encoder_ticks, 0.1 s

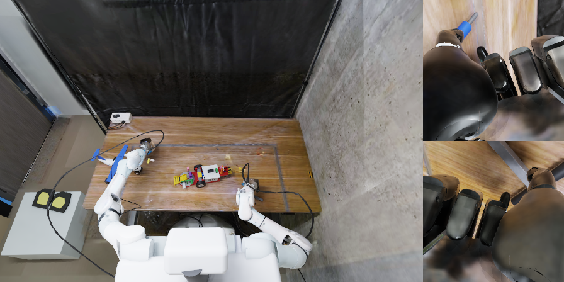R joints -58 -55 -36 -133 -89 -58 71, 398 -292 47, -12 -21 -97, -88 47 1, 37, tips -30 -137 240, -28 -185 241, -7 -144 142, 13 -146 138, 32 -150 128. L joints 15 47 49 -67 94 -22 -8, 712 402 41, 36 61 -71, 86 -51 0, 28, tips -32 150 231, -33 185 232, -12 152 144, 5 158 133, 24 162 123. Camera -106 -29 1373, 55 -2 -83, -2 -100 2
1383,1425,1637,532,1038,1391,2854,37,-30,-137,240,-28,-185,241,-7,-144,142,13,-146,138,32,-150,128,2219,2583,2610,1288,3119,1798,1956,28,-32,150,231,-33,185,232,-12,152,144,5,158,133,24,162,123

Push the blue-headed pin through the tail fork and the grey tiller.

1383,1425,1637,532,1038,1391,2854,40,-30,-137,240,-28,-184,241,-7,-144,142,13,-146,138,32,-150,128,2217,2577,2617,1317,3128,1807,1977,30,-32,150,231,-33,185,232,-12,152,144,5,158,133,24,162,123
